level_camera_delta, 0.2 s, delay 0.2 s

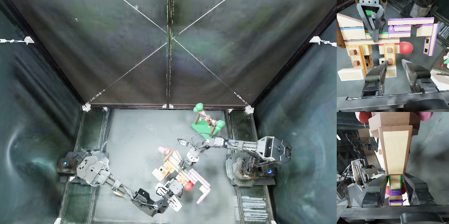R 84 1077 188, -67 52 -53, 40 85 33, 31. L 63 1068 93, 52 72 46, 71 -6 -70, 38. Camera 1241, 1 89 45, 100 -2 0

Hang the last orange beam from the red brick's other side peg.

R499499497499500500469 L500497503500499499499
